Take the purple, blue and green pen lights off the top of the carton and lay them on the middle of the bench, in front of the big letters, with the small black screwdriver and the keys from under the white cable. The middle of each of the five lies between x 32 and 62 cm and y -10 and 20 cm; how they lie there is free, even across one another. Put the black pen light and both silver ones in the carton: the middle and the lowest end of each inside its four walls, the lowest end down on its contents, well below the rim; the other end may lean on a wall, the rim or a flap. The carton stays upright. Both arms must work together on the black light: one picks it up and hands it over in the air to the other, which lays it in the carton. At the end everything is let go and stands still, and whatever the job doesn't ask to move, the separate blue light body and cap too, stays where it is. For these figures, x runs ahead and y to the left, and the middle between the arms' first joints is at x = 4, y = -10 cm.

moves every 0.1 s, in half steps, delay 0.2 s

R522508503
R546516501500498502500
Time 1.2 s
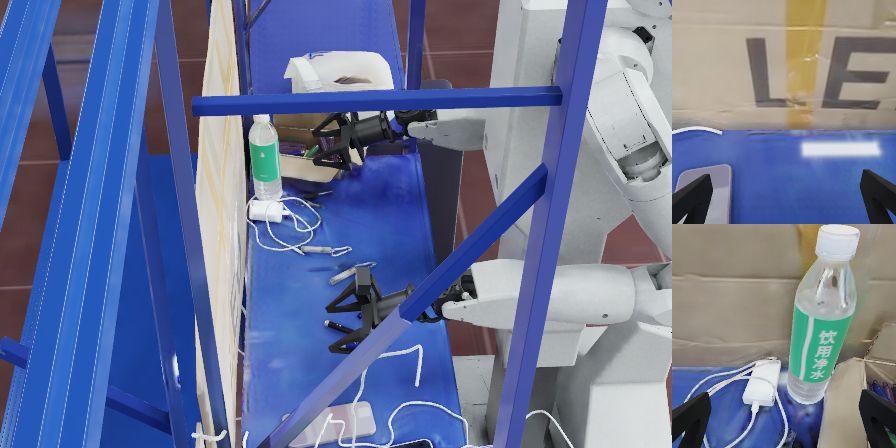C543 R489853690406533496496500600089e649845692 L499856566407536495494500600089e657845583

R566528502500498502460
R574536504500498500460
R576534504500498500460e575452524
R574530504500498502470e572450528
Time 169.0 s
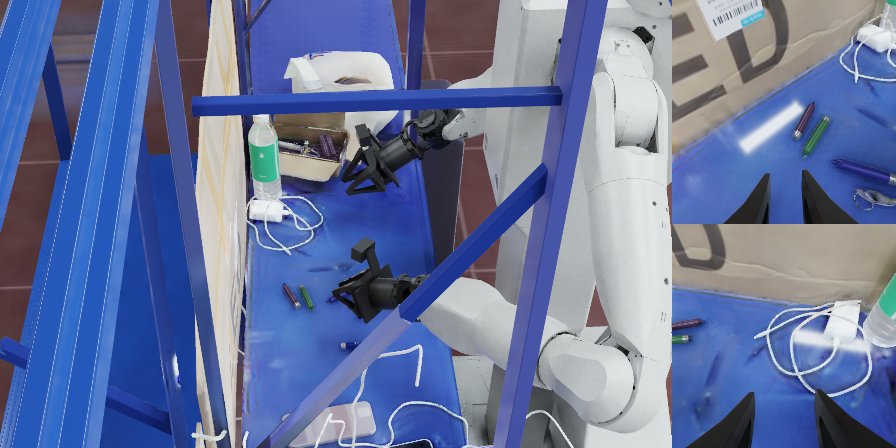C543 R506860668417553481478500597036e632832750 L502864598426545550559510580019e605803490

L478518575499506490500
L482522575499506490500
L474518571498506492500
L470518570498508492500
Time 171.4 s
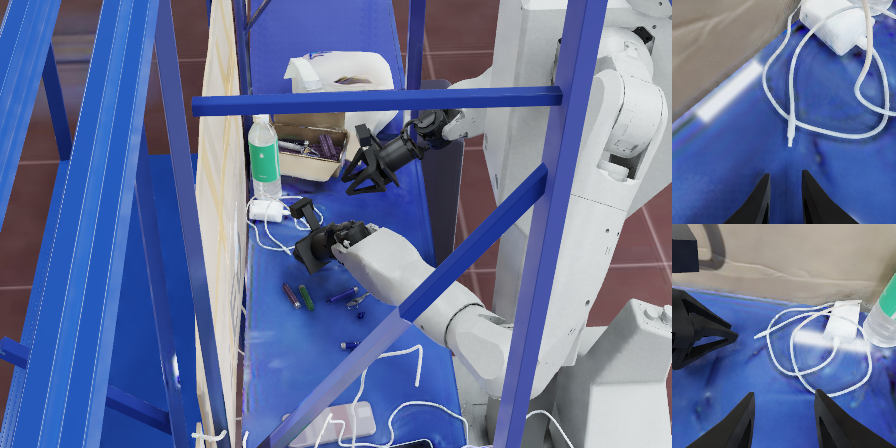C543 R506860668417553481478500597036e632832750 L482885644448566554572499570019e577835530

L500498506
L500498506
L500498504
hold
hold
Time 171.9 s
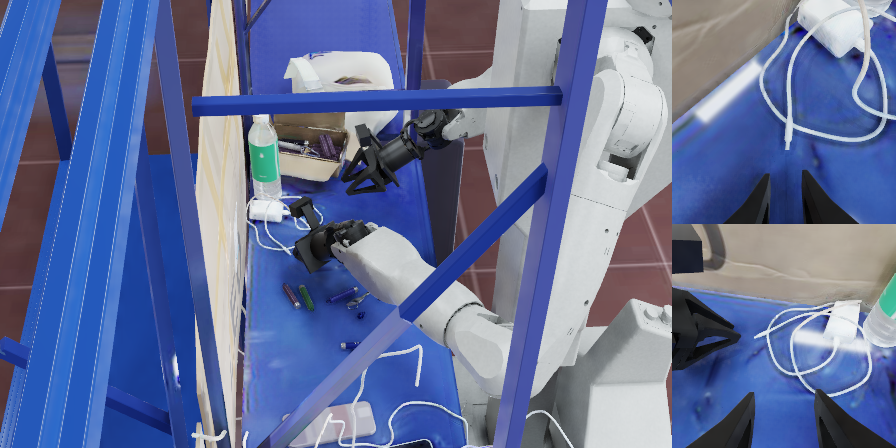C543 R506860668417553481478500597036e632832750 L482884645448566554572499569019e576836530

hold
L493510512500504500500
L485516521500506500500
L483510517
L483504515
L487508513500502500500
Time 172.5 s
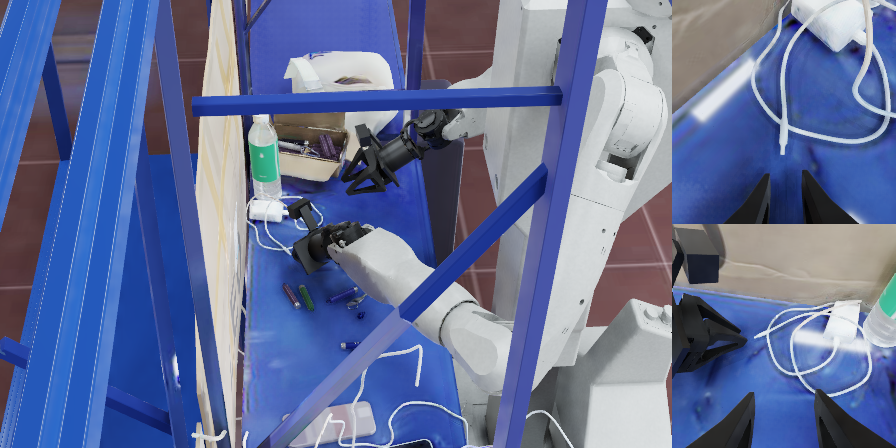C543 R506860668417553481478500597036e632832750 L481887647451567555574499567019e574836532

L489512513
L491506512
L489504509
L491508510
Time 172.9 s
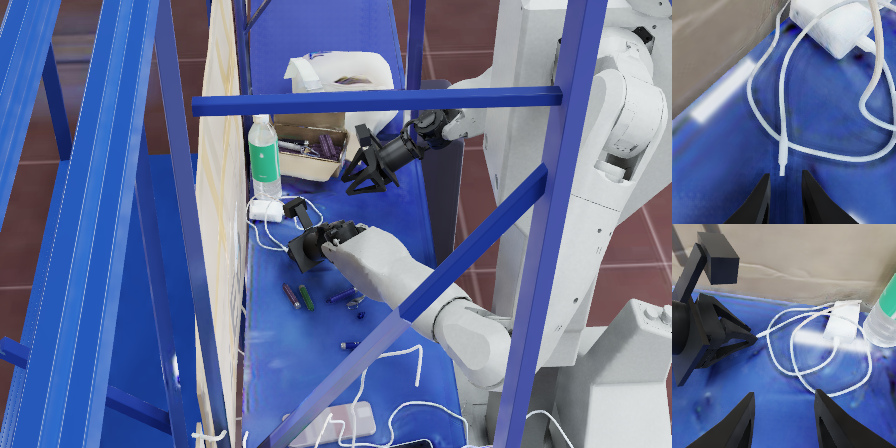C543 R506860668417553481478500597036e632832750 L479889650451567555575499566019e572836535

L491510510
L493506510
L496502506
hold
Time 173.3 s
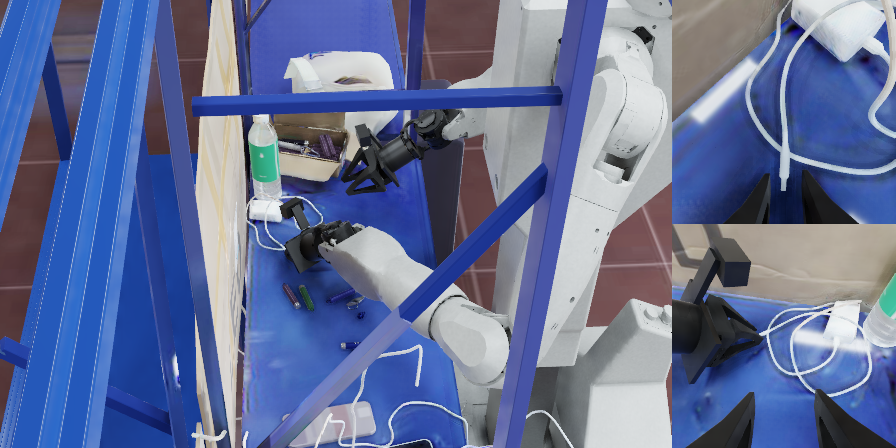C543 R506860668417553481478500597036e632832750 L477891651451567555575500567019e571837537

L500502500502500502481
L500502500500500502481
L500502498500500500494
hold
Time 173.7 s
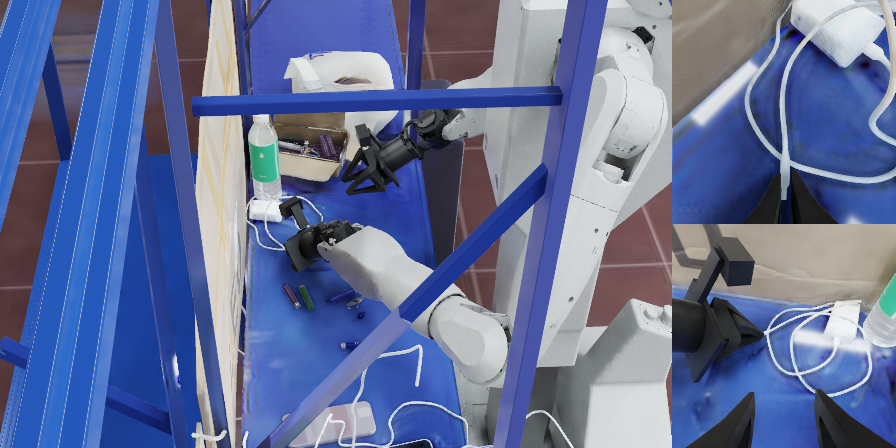C543 R506860668417553481478500597036e632832750 L477891652451567556575500566004e570837538

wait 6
L506498500500494500498
L512496501500488500498
L524496505500484500498
L531498512502484498498
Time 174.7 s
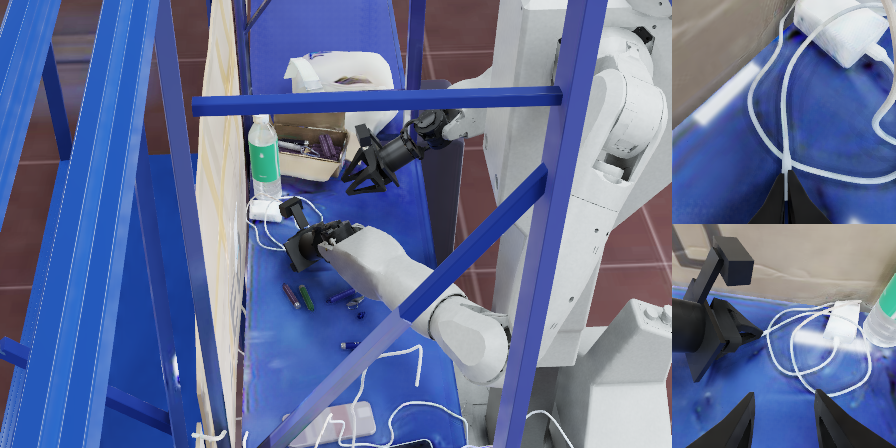C543 R506860668417553481478500597036e632832750 L476890651449566554573501568002e571838538

L525498513502490498498
L519500511502492498498
L514500505500490498498
L514500505500488500498
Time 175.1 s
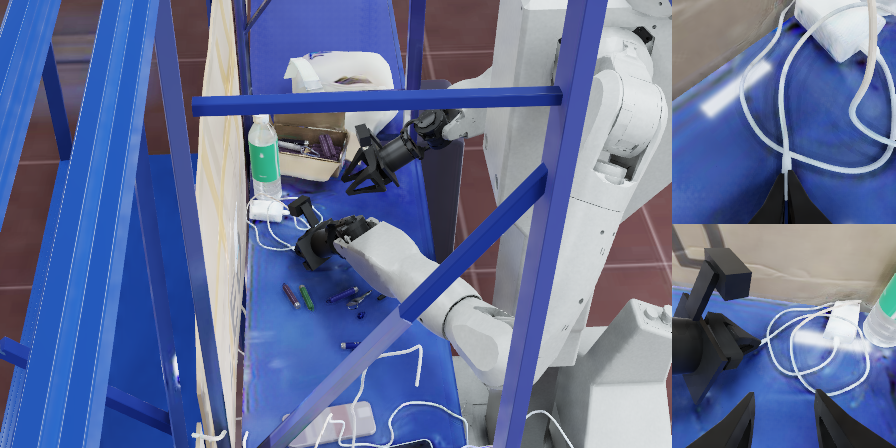C543 R506860668417553481478500597036e632832750 L481891652444567549566500575002e577841540

L516500509502494500498
L517502511502494498498
L514500505500492498498
L514500509
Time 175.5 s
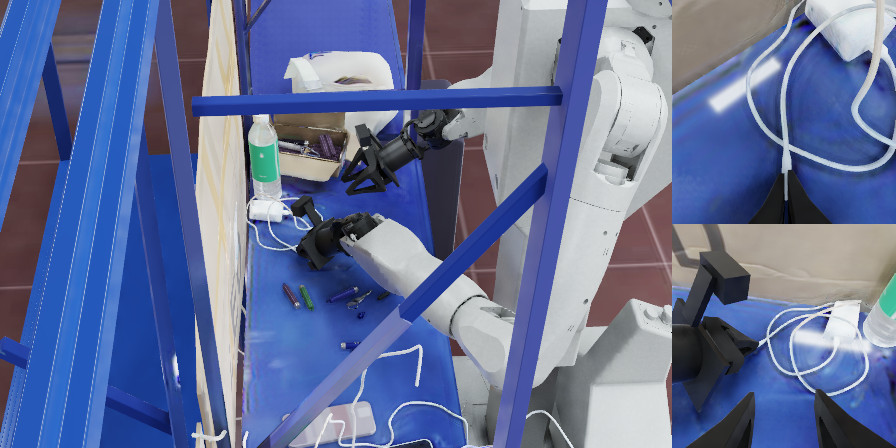C543 R506860668417553481478500597036e632832750 L482891652441567545561501579002e580843542

L510500509
L502498504502500500518
L502498502502500500518
L500498502500498500513
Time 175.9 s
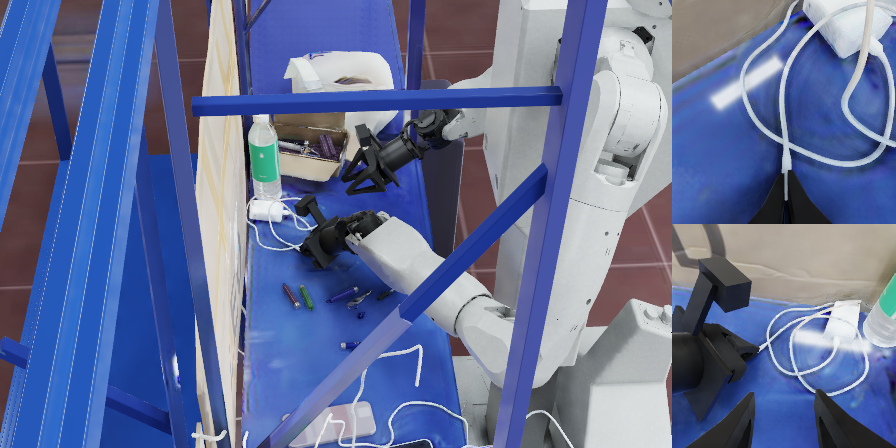C543 R506860668417553481478500597036e632832750 L483891652440567544559500581002e582844543

hold
hold
hold
hold
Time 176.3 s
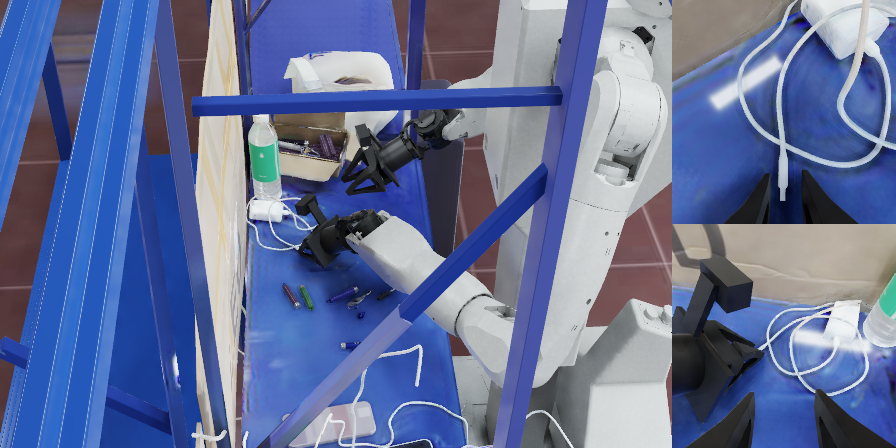C543 R506860668417553481478500597036e632832750 L484891653440567544558500581019e583844543

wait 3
L508480494
L517460489
L523444477
L526446463500500502500
L525458447500498504500
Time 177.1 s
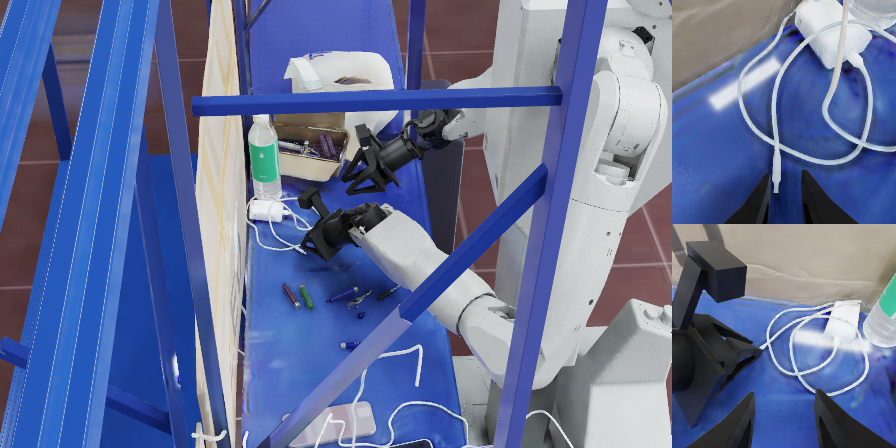C543 R506860668417553481478500597036e632832750 L486885653440566544558499581019e584844541

L526470439502496504500
L526478433502496504500
L526482429502496504500
L524482429502496504517
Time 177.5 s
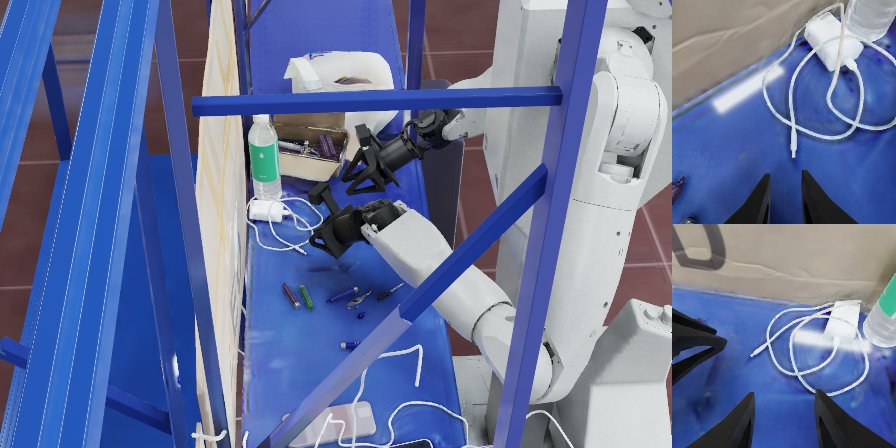C543 R506860668417553481478500597036e632832750 L490876644437564544557499582019e589841532

L524480431502496506517
L524480433502496506509
L526480433502496504500
L524480433502494504500
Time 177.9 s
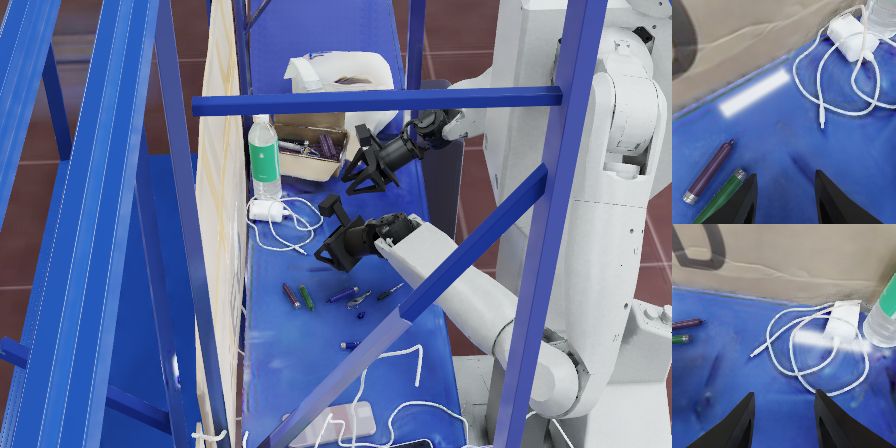C543 R506860668417553481478500597036e632832750 L495871631434561544555500584035e597835521

L526480433502496504500
L528480434502496504500
L524482435500496504500
L517490457
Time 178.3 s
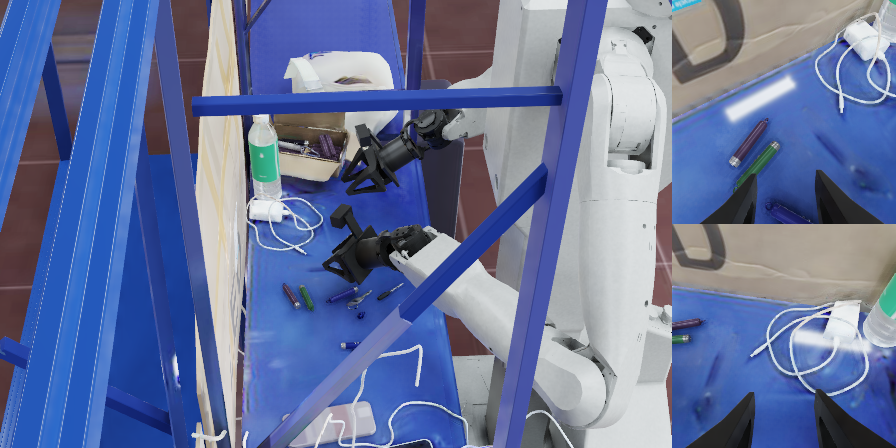C543 R506860668417553481478500597036e632832750 L499866619430557543551499586035e603828511

L514492467500498502500
L512488469504498504500
L514488467
L512494469500498500500
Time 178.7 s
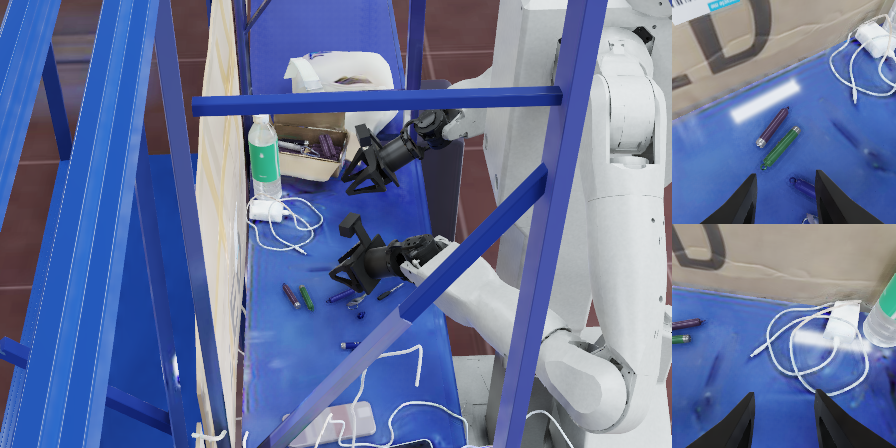C543 R506860668417553481478500597036e632832750 L502863610428555542550499587035e608821503

L507496480e515488491
L507494486e514492493
L509498486500500502500
L509496486
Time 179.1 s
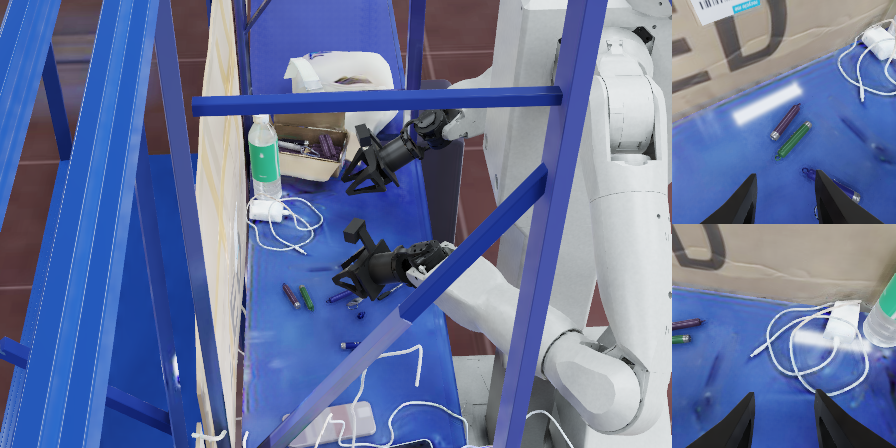C543 R506860668417553481478500597036e632832750 L503861605427554541548499588035e611817499

L505496484
L503494484
L503494486500498502500
L504496492
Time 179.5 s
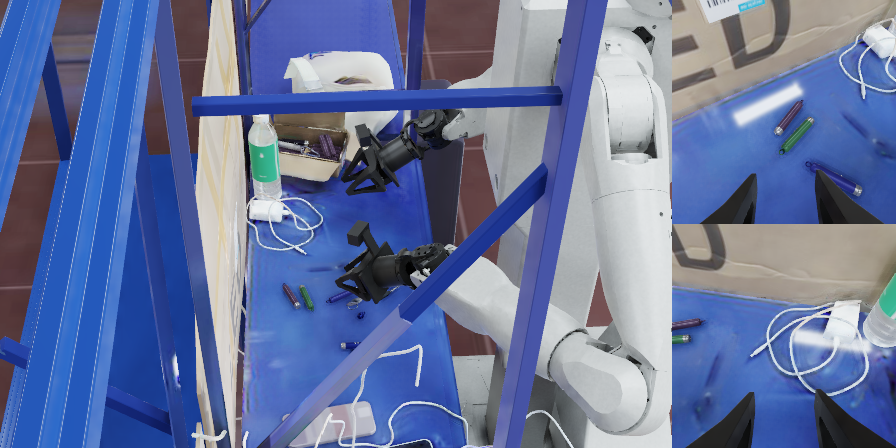C543 R506860668417553481478500597036e632832750 L504860603426554541548499588035e613815498

L504500498
hold
hold
hold
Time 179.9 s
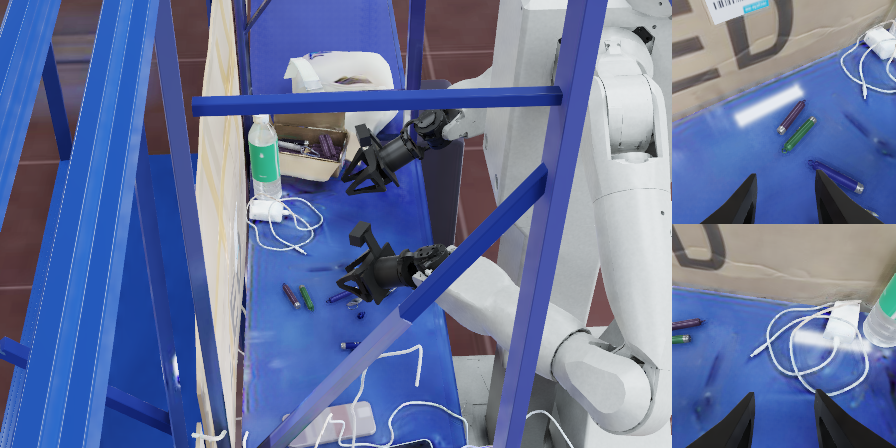C543 R506860668417553481478500597036e632832750 L505860602426553541548499588035e613814497

hold
hold
hold
hold
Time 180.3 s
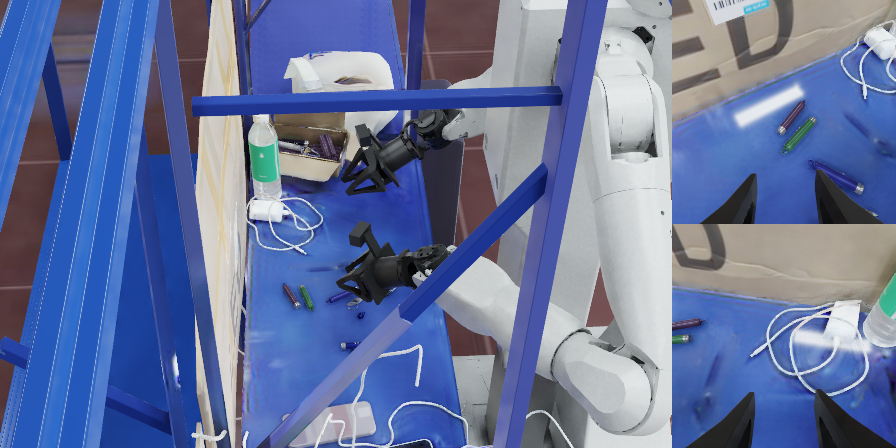C543 R506860668417553481478500597036e632832750 L505860602426553541548499588035e613814497

hold
hold
hold
hold
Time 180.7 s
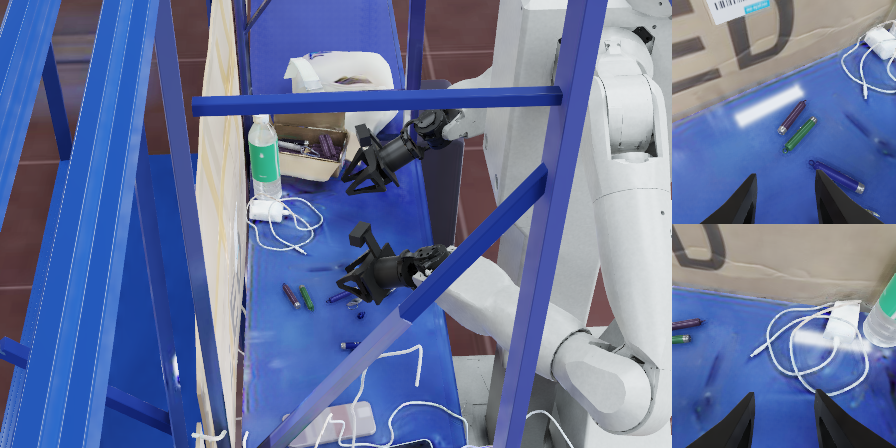C543 R506860668417553481478500597036e632832750 L505860602426553541548500588035e613813497

hold
hold
